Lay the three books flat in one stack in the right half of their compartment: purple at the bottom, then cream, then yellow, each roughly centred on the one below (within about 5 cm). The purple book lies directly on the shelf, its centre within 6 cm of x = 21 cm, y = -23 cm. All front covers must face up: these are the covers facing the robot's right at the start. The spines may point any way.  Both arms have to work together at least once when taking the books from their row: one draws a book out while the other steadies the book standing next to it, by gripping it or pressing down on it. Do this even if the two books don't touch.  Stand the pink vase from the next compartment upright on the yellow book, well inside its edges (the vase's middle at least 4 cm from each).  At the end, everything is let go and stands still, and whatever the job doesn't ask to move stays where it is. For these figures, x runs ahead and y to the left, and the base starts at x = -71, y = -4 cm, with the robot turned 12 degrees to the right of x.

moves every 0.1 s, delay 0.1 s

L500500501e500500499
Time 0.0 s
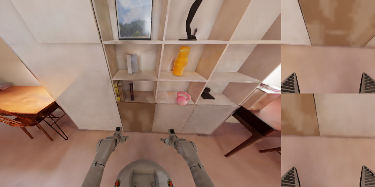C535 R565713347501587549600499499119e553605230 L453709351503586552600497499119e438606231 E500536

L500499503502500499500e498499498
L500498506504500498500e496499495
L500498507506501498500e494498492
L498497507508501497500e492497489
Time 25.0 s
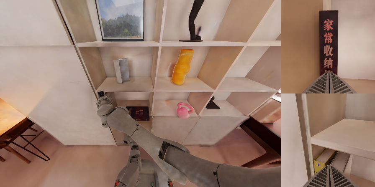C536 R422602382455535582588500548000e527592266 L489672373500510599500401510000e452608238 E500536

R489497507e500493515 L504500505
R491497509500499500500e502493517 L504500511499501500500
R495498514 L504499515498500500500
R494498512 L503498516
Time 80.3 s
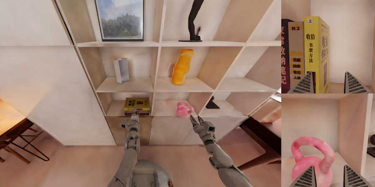C536 R623645367521518596598501479055e590596208 L487640385500517599500401517059e447607230 E500536

hold
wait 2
R502501506503500499500
R503502511506499498500
R502502514507498498500
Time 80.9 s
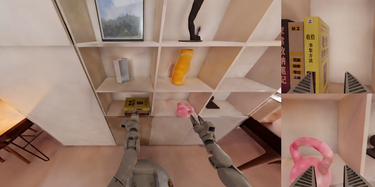C536 R624646368521515597598501478055e589597210 L487640384500517599500401517059e447607230 E500536

R502500513507499499500
R501500514506499499500
R501501515506498498500
R502501515507498498500
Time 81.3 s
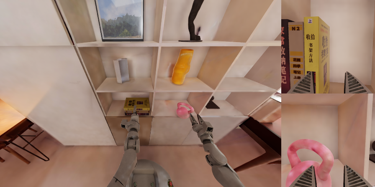C536 R625647374520507598598501480055e585601219 L487640384500517599500401517059e447607229 E500536

R500500511505499499500
R499499512503499499500
R498499513
R498499510
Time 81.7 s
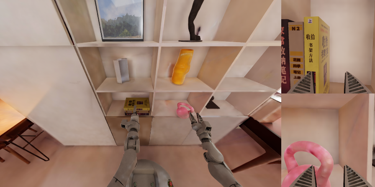C536 R627647378519501598598501481055e583604227 L487640384500517599500401517059e447607229 E500536

R497499510
R497501510
R497502509
R497503508
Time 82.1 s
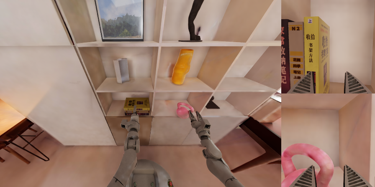C536 R628646382519500598598501481055e583605231 L487640384500517599500401517059e447607229 E500536

R497503508
R497502508
R496503506
R496503505
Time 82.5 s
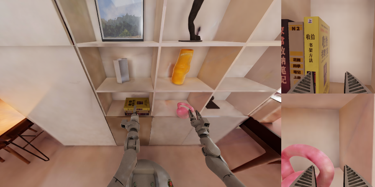C536 R628646385519500598598501481055e583605234 L487640384500517599500401517059e447607229 E500536

R496503505
R497503505
R497503505
R496503505
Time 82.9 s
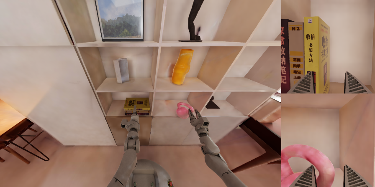C536 R629646387519500598598501481055e583605236 L487640384500517599500401517059e447607229 E500536

R496503503
R496503501500499500460
R495503500500499500460
R496502500500500500465
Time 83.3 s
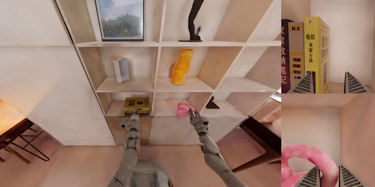C536 R629646388519500598598501481035e583605238 L487640384500517599500401517059e447607229 E500536

R496502500500500499467
R496502500500499499467
R497502500500499500467
R497498499
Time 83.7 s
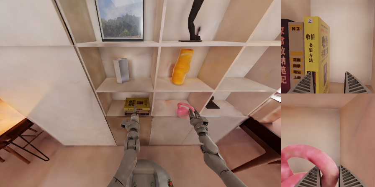C536 R629646388519500598598501481035e582605238 L487640384500517599500401517059e447607229 E500536

R497495499
R499492498
R501490498
R501493498
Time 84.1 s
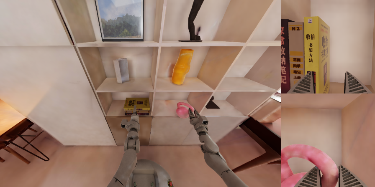C536 R627645389518500598598501482035e583605237 L487640384500517599500401517059e447607229 E500536

R501497498
R502499498
R502499499
R501499499
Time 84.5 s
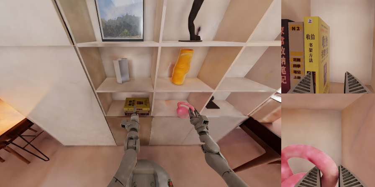C536 R628644388518500598598501482035e584605235 L487640384500517599500401517059e447607229 E500536

hold
R500498499
hold
R500498500
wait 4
R495497498 L498501499500501502540
R489496496500499500490 L495501498501501504540
R483497495 L494501497502502505540
R482500494 L493502496502502505526
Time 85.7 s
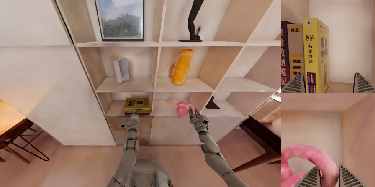C536 R626642388518499598598501482035e584605233 L487640384501516599503401516100e445607229 E500536

R482500494499498499490 L492503496501501506515
R481501494 L491503497501501506505
R482501495499497500490 L490503497501501505500
R483501495 L490502497501501505500
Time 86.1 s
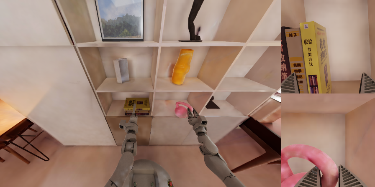C536 R621640386517499599599501483035e584604229 L485640382503514599511402514119e442606228 E500536

R483500495 L492502497501501505500
R482500494499498499490 L491501498502501505500
R481500494 L491501498502501505500
R482501494499498500490 L491502497501501505500
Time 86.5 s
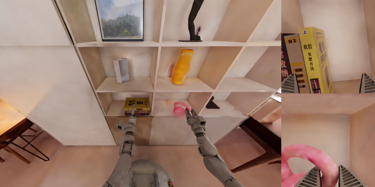C536 R616639384515499599599501485035e583604226 L483640381503512599516402512119e440606228 E500536

R482500495 L491502497501501505500
R482500495500498500490 L491501497502501505500
R482500494500497499490 L491501497502501506500
R483498494 L490503497501501506500
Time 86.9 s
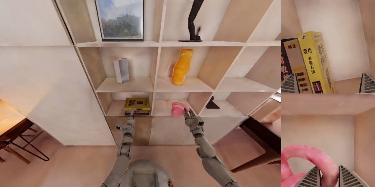C536 R610638382513500599599501487035e583603222 L480641380505510599524403509119e436605227 E500536

R483497495 L489502498501501505500
R482498495499498500490 L490502498501501505500
R482500494 L491501497502501505500
R482499494 L491502497502501505500
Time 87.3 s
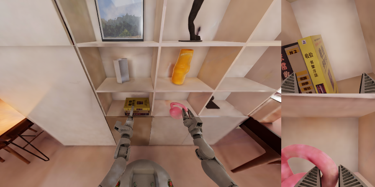C536 R605637381512499599599501488035e582603220 L478641379506509599530405507119e434604226 E500536

R482500494499498499490 L490503497501501506500
R482500494 L489502497501501506500
R482500494500498500490 L489501497501500505500
R483499495 L490500498502500505500
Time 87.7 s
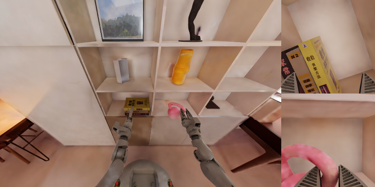C536 R599635379510500599599501490035e582602217 L476642377508508599537407505119e431604226 E500536

R483498495500498500490 L490500498502501505500
R483497495500498499490e503497492 L489501498502501505500
R482499494499498499490 L490501497501501505500
R483498494499497499490 L490502497501501506500
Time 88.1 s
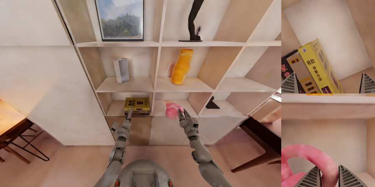C536 R593634377509499600600501491035e581601214 L473642376509506599543410501119e428603225 E500536

R482498494 L489501498502501506500
R482499494 L489501498502500505500
R482499494500498500490 L489501497502500505500
R483500494 L490501497501501505500
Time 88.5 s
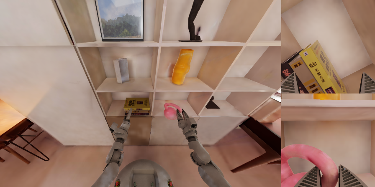C536 R588633375506500600600501494035e582600211 L471642374511505599550413499119e426602225 E500536

R483498495500498499490 L489501498501501505500
R483496495500498499490 L490500498502501505500
R483497494499498500490 L491501497502501506500
R482498494499498500490 L490502497502500506500
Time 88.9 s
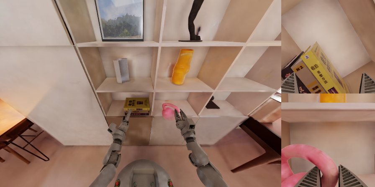C536 R582631373505499600600501495035e581600210 L469643373513504599555417496119e423601224 E500536

R482498494499497499490 L489501498502500505500
R483499494 L489501498501501505500
R482498494500498499490 L489500497501501506500
R483499495 L491500497502501505500
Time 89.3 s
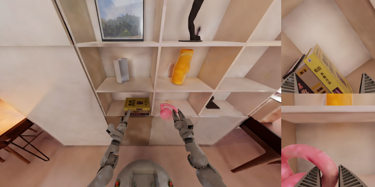C536 R577630372502500600600500498035e581599207 L466643372514503599561421494119e421600224 E500536

R484497495500498500490 L491500498502501505500
R484496495500497500490 L489501498502500505500
R482497494499497500490 L489500498502500505500
R481498494499496499490 L490500498501501505500
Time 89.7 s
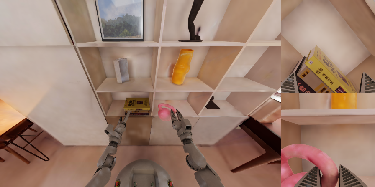C536 R573628370501499600600501499035e580598206 L464643371516501599565425491119e419599224 E500536

R482497495500497499490 L490500498502501506500
R482497495500497499490 L491500497502501506500
R482496494499497500490 L490501497502501505500
R484497495 L489500498502501505500
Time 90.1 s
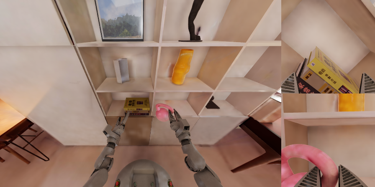C536 R566626369497499600600501503035e580597204 L462644370517501598570430488119e417598224 E500536

R483497495500497499490 L489500498501501505500
R483497495500497499490 L490500498501501505500
R483496495500496500490 L491500497502501505500
R482496495499496500490 L490500497502500506500
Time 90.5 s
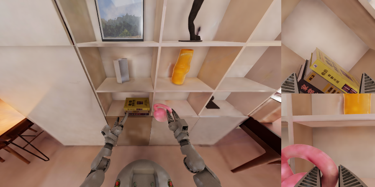C536 R561624367494499600600501506035e580597203 L459644368520500598575435485119e414596224 E500536

R482496495499497499490 L489500498502500506500
R481496495500497499490 L489500498502501505500
R483497495500497500490 L490500498502501505500
R484497495500497500490 L491500498502501505500
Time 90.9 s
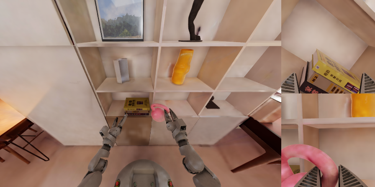C536 R556622366491500600600501509035e581596202 L457645367521499598578440483119e413595224 E500536

R483497497500497499490 L491500498502501505500
R481497498499497499490 L489500498502501506500
R481496499499497500490 L489499497502500506500
R481495499500497500490 L490499497502500505500
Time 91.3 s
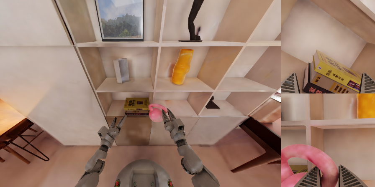C536 R550621365487500599599501513035e581596201 L455645366524499597582447479119e411594224 E500536

R482496500500497499490 L490500497501501505500
R482495500e503501503 L490500498502501505500
R482494500501497499490 L490500498502501506500
R484494501501497499490 L491500499502501505500
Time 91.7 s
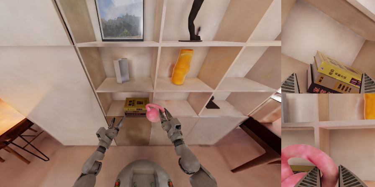C536 R544620365485501599599501515035e581596201 L453645364526499597585453477119e409593224 E500536

R483495503 L490498499502501505500
R481496503 L491499498502501505500
R483495504500498500490 L490498498502501505500
R484495505 L490500498502501506500
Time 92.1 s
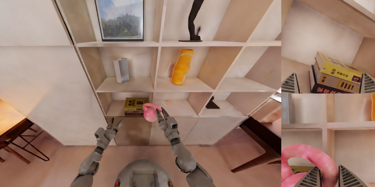C536 R538618366483500598598501517035e580597203 L450646363528499596588460474119e408592225 E500536

R483495505 L490500498502501506500
R482495504501498499490 L490499498502501505500
R484495505 L490498498502501505500
R485496504 L491499498502501505500
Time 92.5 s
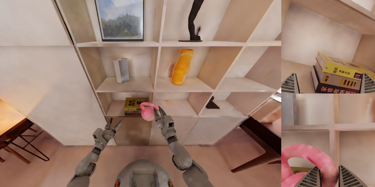C536 R533617367481500598598501519035e579598204 L448646362529499596590466472119e407591225 E500536

R485498505500498500490 L491500498502501505500
R484498505 L490499498502500505500
R483498505 L490498498502500506500
R483498505 L490499498502501506500
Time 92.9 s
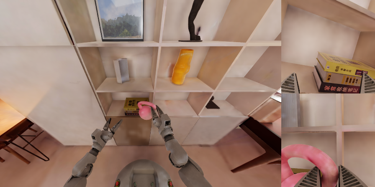C536 R528616369479500598598501521035e577599207 L446646361531499595591472470119e406590225 E500536

R484497506500499499490 L490500498502501505500
R484497506 L490499498502501505500
R484497506501498499490 L490498499502501506500
R486497505 L491498499502501505500
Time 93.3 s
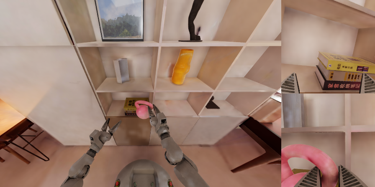C536 R521615371478500598598501522035e574601209 L443647359533499594592480467119e404589226 E500536

R487498507 L490499498502501505500
R486498509 L490499498503501506500
R487498510500499499490 L489498498503501507500
R487498510 L489497498503502507500
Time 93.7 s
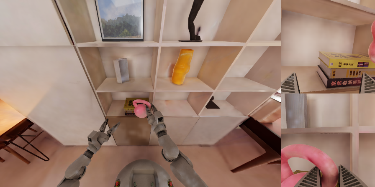C536 R517615373477500597597501523035e572602212 L441648357535500594593487465119e403588226 E500536

R486498511 L488498498503502507500
R487498510500498500490 L489499499503501507500
R491498512e498504513 L492497501502500505500
R491499513 L493496502
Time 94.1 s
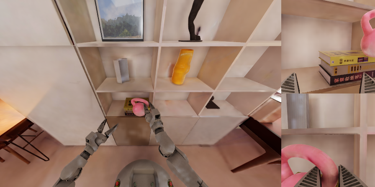C536 R513614377476500597597501524035e569604216 L438648356538501593593497462119e402588227 E500536

R491499514 L495497501
R491499514 L496498500501500501500
R492500509 L496498501
R493500510 L497497502
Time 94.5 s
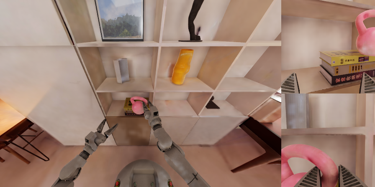C536 R511614383476500597597501524035e567606222 L437648355538501593593499462119e401587227 E500536

R493500512 L497497502
R492499514 L497496502
R492500514 L497496502
R492500514 L497496503
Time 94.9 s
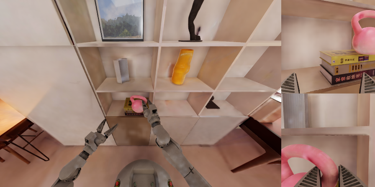C536 R510614387476500597597501524035e566606225 L437648355538501592592499462119e401587227 E500536

R492500514 L497496502
R492499514 L497497502
R492499513 L497497502
R492499513 L497497502
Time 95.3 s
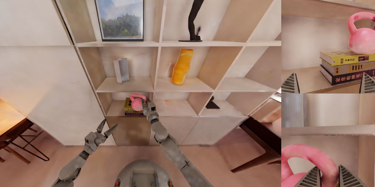C536 R509614394476500597597501524035e563607231 L437648355538501592592499462119e401587227 E500536

R492500514 L498496503
R492500515 L498496503
R492499514 L498497502
R491499513 L498497502
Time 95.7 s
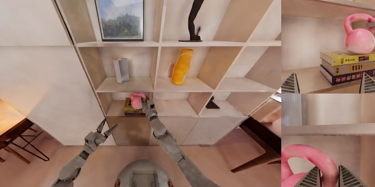C536 R507614399476500597597501524035e561608237 L437648355538501592593499462119e401587227 E500536

R491500514 L498497502
R491499514 L498497502
R492498513 L498497502
R493498508 L498497502
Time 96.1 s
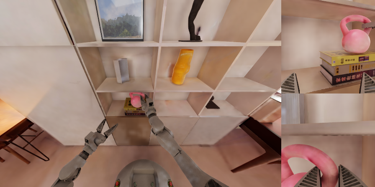C536 R506614405476500597597501524035e559608242 L437648355538501593593499462119e401587227 E500536

R493498507e501500510 L499498502
R493499508
R496498510
R496497509
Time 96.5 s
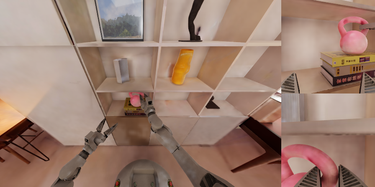C536 R505615408475501597597501525035e559607245 L436647356538500593593500462119e401587227 E500536

R495496508
R495497507
R495497506
R495498505
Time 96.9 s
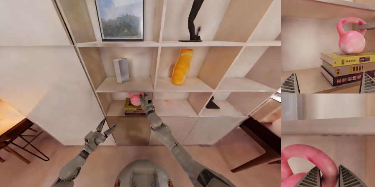C536 R504615411476501597597501524035e558607248 L436647356538500593593500462119e401587227 E500536

R494499505
R494499504
R494499503
R494499503
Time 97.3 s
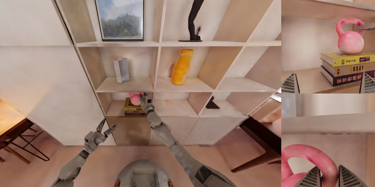C536 R504615413476500597597501524035e557607250 L436647356538500593593500462119e401587227 E500536

R494499503
R494498503
R494498502
R494498501
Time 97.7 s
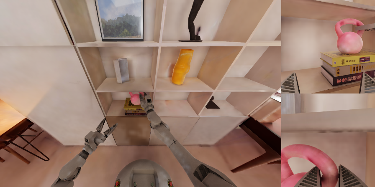C536 R504616415476500597597501524035e557607252 L436647356538500593593500462119e401587227 E500536

R494499501
R494499501
R494499500
R495499499
